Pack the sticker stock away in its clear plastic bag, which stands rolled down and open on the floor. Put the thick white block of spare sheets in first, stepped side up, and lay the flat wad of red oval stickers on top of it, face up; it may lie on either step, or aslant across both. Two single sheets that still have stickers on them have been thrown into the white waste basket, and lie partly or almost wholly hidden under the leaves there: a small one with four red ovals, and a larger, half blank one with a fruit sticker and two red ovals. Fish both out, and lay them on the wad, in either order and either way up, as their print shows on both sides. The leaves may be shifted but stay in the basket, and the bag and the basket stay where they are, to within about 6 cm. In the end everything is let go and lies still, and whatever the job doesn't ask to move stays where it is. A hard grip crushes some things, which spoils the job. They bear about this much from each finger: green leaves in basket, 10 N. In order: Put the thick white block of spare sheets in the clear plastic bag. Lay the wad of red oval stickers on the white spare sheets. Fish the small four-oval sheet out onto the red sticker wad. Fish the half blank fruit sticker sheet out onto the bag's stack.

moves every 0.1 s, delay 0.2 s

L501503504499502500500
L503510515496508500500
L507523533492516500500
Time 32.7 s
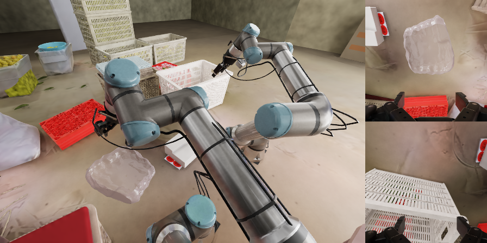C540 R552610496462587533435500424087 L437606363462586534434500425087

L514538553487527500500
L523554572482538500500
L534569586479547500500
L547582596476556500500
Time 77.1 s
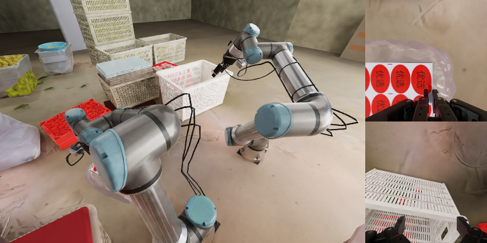C540 R552610496462587533435500424087 L387685383500600500409500542009

hold
hold
hold
hold
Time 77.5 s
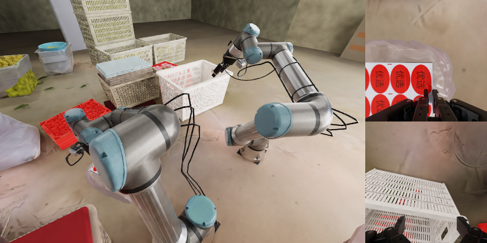C540 R552610496462587533435500424087 L387685383500600500409500542009

hold
hold
hold
hold
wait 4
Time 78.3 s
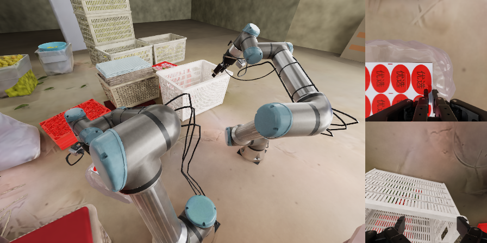C540 R552610496462587533435500424087 L387684383500600500409500542009

L500500500500500500525
L500500500500500500525
L500499500500500500525
L500498500500500500525
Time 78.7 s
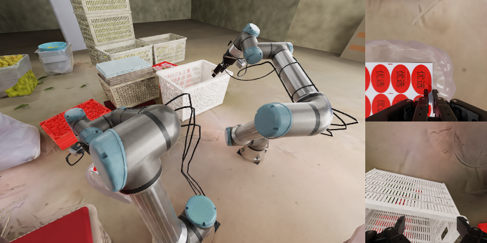C540 R552610496462587533435500424087 L387684383500600500409500542009

L500478498500500500514
L499458497
L498439487503500499500
L497427478506500497500
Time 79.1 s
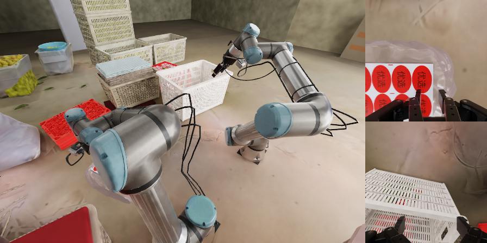C540 R552610496462587533435500424087 L388683383500600500409500542034

L496423463510500495500
L496422452513500494500
L497440459511500495500
L496441455512500495500
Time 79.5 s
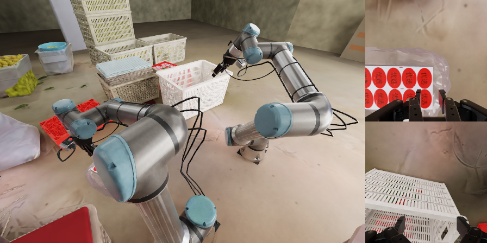C540 R552610496462587533435500424087 L387668378502600504409500542034

L496440451513500495500
L495435445515500494500
L495429440516500493500
L496444453513500495500
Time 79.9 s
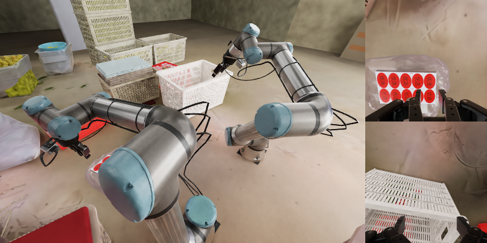C540 R552610496462587533435500424087 L386653367507599514409501542034

L496443452513500495500
L496441450513500495500
L496435445515500494500
L495429440516500493500
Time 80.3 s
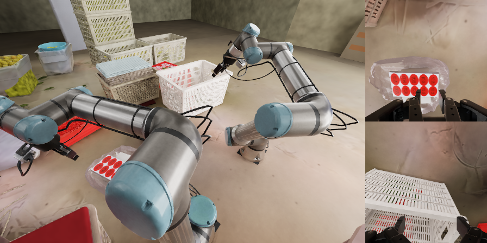C540 R552610496462587533435500424087 L385639354512596526409501542034

L496445453513500495500
L496444451513500494500
L496442449513500494500
L496436444514500494500
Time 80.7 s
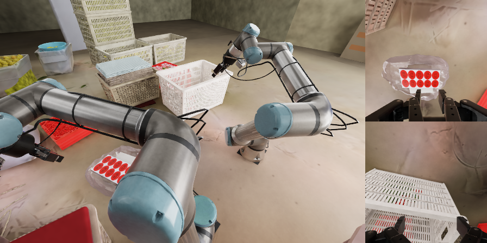C540 R552610496462587533435500424087 L384623341517591537409500542034

L495431439516500493500
L496446453513500495500
L498463467509500496500
L499479481505500498500
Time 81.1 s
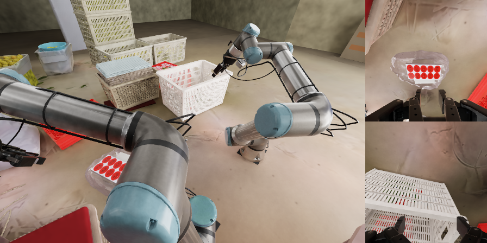C540 R552610496462587533435500424087 L383607327523585548409500542034

L499490490
L499495495
L499498498
hold
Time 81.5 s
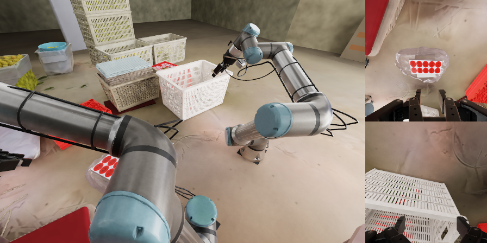C540 R552610496462587533435500424087 L383602323524582552409500542034

hold
hold
hold
R500498502
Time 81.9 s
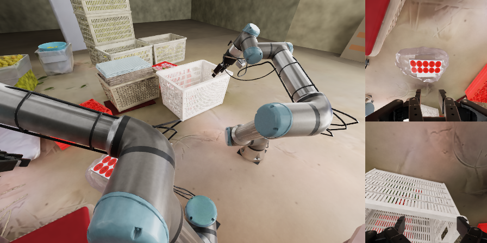C540 R552610496462587533435500424087 L383601322524582552409500542034

R499493509498501499500
R497485520496502499500
R494476533494503497500
R490470548492504496500
R485466563491506495500
R479467577489507494500
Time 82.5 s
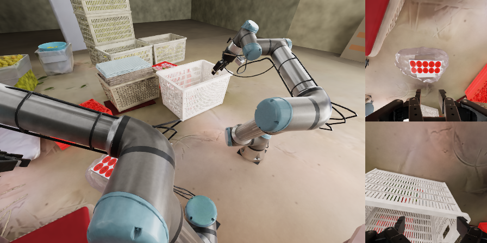C540 R552607500463588531434499425087 L383602322524582552409500542034

R472471590488508493500
R464479599488508492500
R455489605488508491500
R448502607489509490500
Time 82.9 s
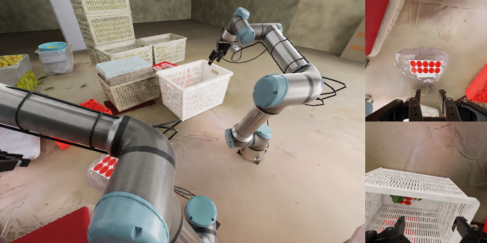C540 R547599517469592525430496429087 L383602322524582552409500542034

R441514605490509489500
R438526600491508489500
R436535591492508489500
R438540579493507490500
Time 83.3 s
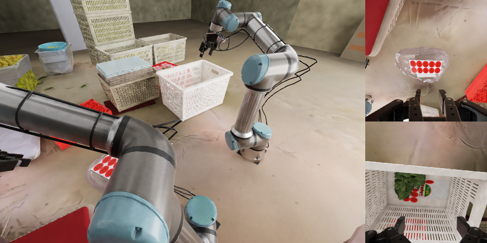C540 R536597542478596518425495434087 L383602322524582552409500542034

R444542566495506491500
R452539551496505492500
R464531536497503494500
R477521522498502496500
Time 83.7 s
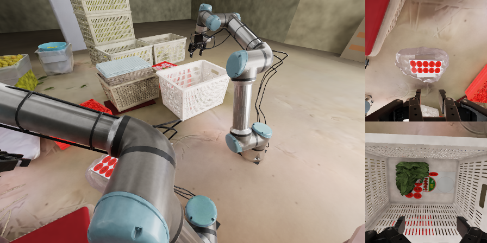C540 R521606562487598513421498439087 L383601322524582552409500542034

R487512513
R493507506
R497503503
R498502501
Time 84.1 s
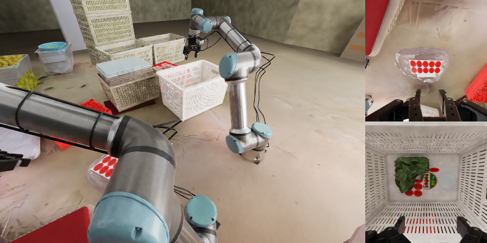C540 R514612569492599511419500441087 L383601322524582552409500542034

hold
hold
hold
hold
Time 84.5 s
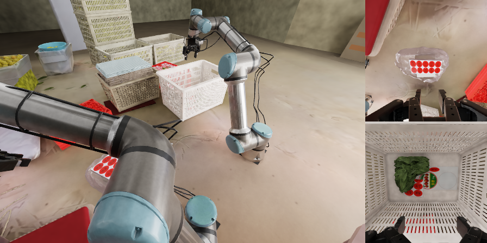C540 R514612570492599511419500441087 L383601322524582552409500542034

hold
R501547509494501496500
R506653519481504485500
R506651518481504486500
R506629514484504488500
R517685500477505482500
R515646496482504485500
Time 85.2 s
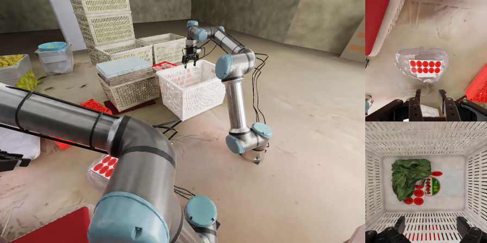C540 R514635573500600501418500443087 L383601322524582552409500542034

R513617494486503488500
R517619487485502488500
R513584489490501491500
R510561491492501494500
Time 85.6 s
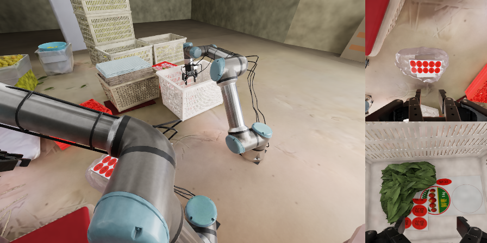C540 R518673573512598485416502446087 L383601322524582552409500542034

R506537494496500496500
R503519496498500498500
R501510498
R501505499
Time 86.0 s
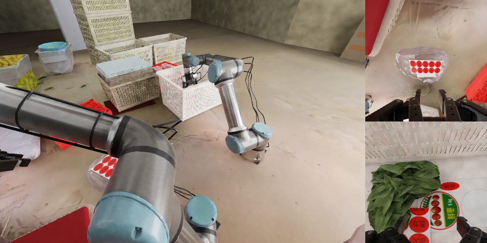C540 R520687571517596479416503446087 L383601322524582552409500542034

R500502500
R500500500
hold
hold
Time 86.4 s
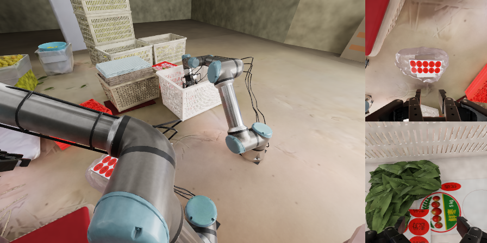C540 R520688571518596479416504446087 L383601322524582552409500542034

hold
R500505500500501500460
R500511500500501500460
R501517500500501500460
R501521500
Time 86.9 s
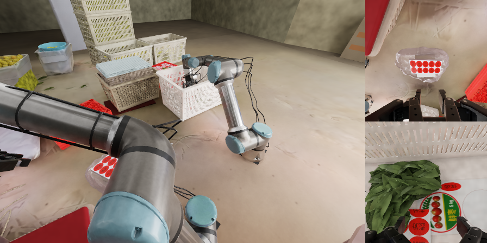C540 R520689571518596479416504446087 L383601322524582552409500542034

R501522500500501500460
R501522500500501500469
R501520501500501500481
R501518501500501500481
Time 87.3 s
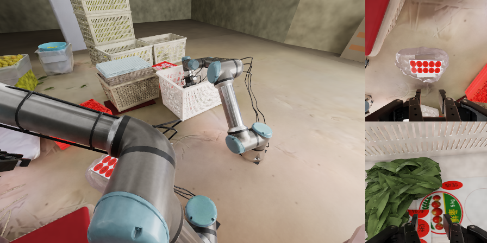C540 R520693571518596479416504446047 L383601322524582552409500542034

R501516501500500500490
R501515500
R501514500
R501513500
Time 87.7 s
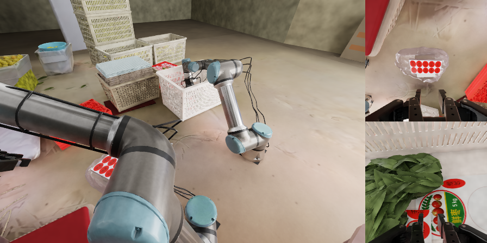C540 R520697571518596479415504447028 L383601322524582552409500542034

R501512500
R501511500
R501510500
R501509500
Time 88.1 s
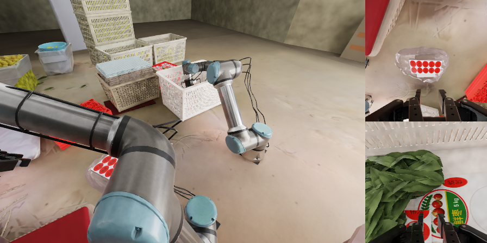C540 R520700571518596479416504447028 L383601322524582552409500542034

R501508500
R501507501
R501507501
R501506501
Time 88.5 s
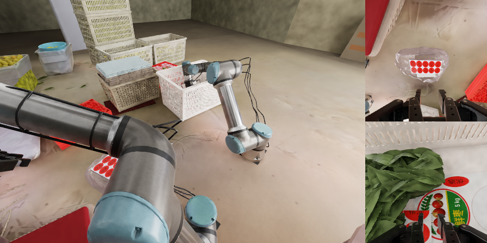C540 R520702571518596479416504447028 L383601322524582552409500542034

R501506500
R501505500
R501505500
R501505500
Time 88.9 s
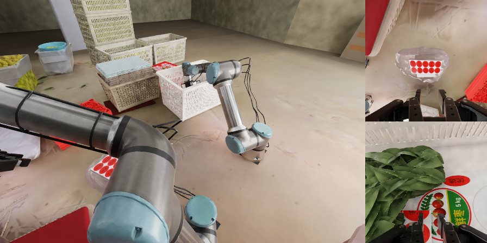C540 R520703571518596479416504447028 L383601322524582552409500542034

R501505500
R501505500
R501505500
R501505501
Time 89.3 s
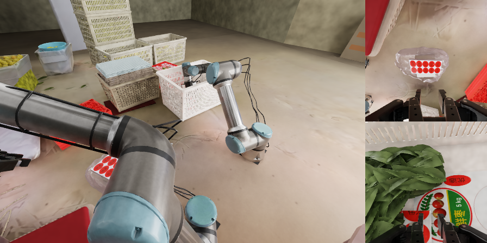C540 R520704571518596479416504447028 L383601322524582552409500542034

R501505501
R501504501
R501504500
R501503500
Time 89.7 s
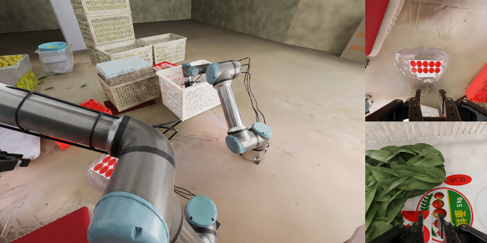C540 R520705571518596479416504447028 L383601322524582552409500542034

R501502500
hold
hold
hold
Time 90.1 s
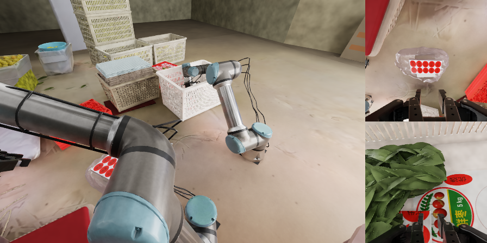C540 R520706571518596479416504447028 L383601322524582552409500542034

R500502500
R500502500
R500503500
R500503500
R500504500
R500504500
R500504500
R500503500
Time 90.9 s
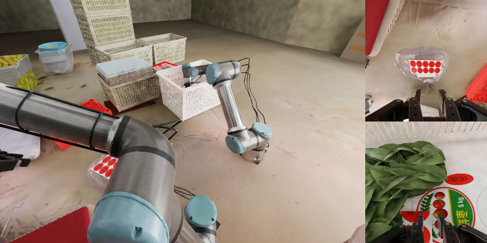C540 R520707571518596479416504447028 L383601322524582552409500542034

R500503500
R500503500
R500504500
R500503500
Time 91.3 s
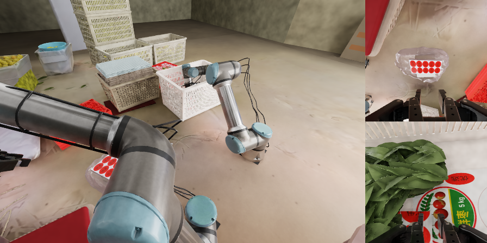C540 R520708571518596479416504447028 L383601322524582552409500542034

R500502500500500500472
R500501500500500500472
R500501500500500500472
hold
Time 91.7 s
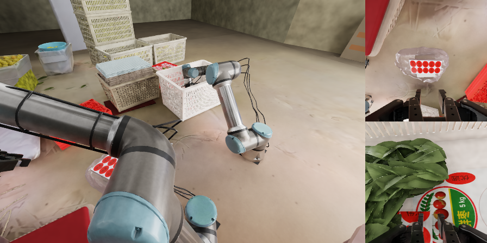C540 R520709571518596479416504447028 L383601322524582552409500542034

R499500500500500500485
R499500500500500500491
R499500500500500500492
R499499500500500500492
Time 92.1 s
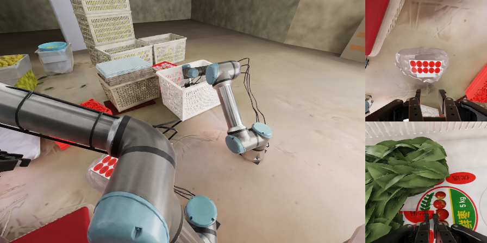C540 R520709571518596479416504447008 L383601322524582552409500542034

hold
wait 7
R495491494
R489482487
R483473481
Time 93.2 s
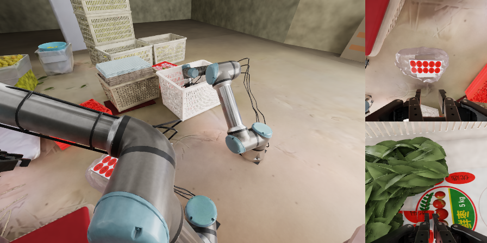C540 R520709571518596479416504447008 L383601322524582552409500542034

R479465476
R477459473
R476453471
R478442471501499502492
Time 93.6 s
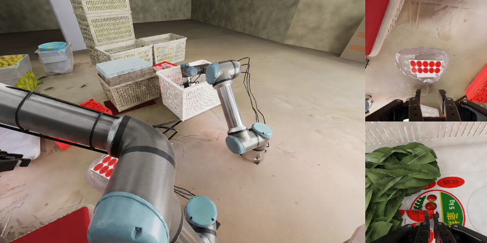C540 R517704567518596478416504447008 L383601322524582552409500542034

R481432471501498502492
R486421472502496503492
R490413473503495504492
R494431480503496503492
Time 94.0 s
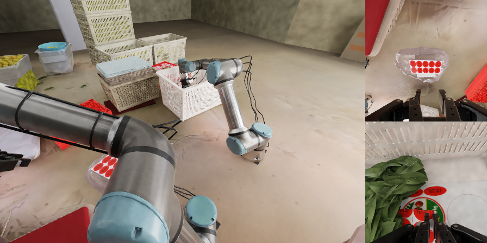C540 R512691560517596479416503446008 L383601322524582552409500542034

R495428480503495503492
R496425480503495503492
R496416478503495504492
R497432482502496503492
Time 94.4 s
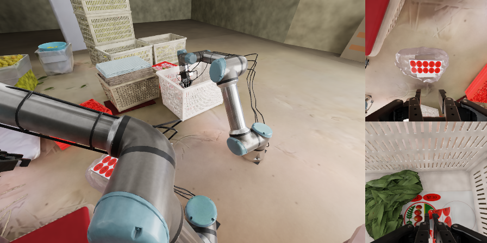C540 R510673554516597482418502443008 L383601322524582552409500542034

R498428481503495503492
R498425480503495503492
R497416478503494503492
R498432482503495503492
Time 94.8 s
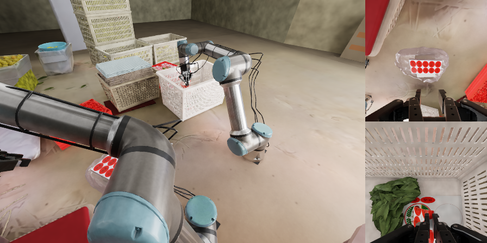C540 R509655550514598484420502440008 L383601322524582552409500542034

R497429478503495503492
R497427475503495504492
R495423465504493504492
R494419455504492505492
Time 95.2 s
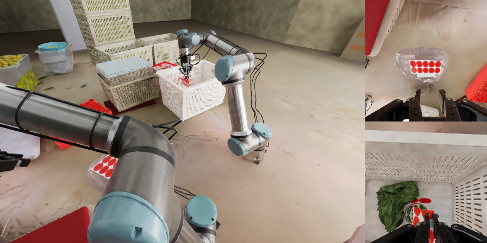C540 R508636545512598487423501436008 L383601322524582552409500542034

R495438462504494504492
R494442453504493505492
R493445446505492505492
R491445435505491506492
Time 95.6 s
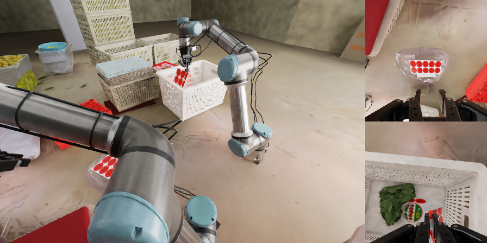C540 R507619535509599491427500432008 L383601322524582552409500542034

R490444427505490506492
R492458441504492505492
R492458439504492505492
R492457436505491505492
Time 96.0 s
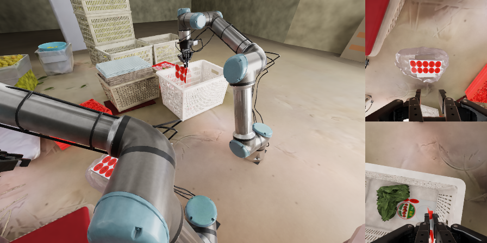C540 R504605520505600496432500427008 L383601322524582552409500542034

R494466449504493504492
R496476463503495503492
R498486478502497502492
R499493489
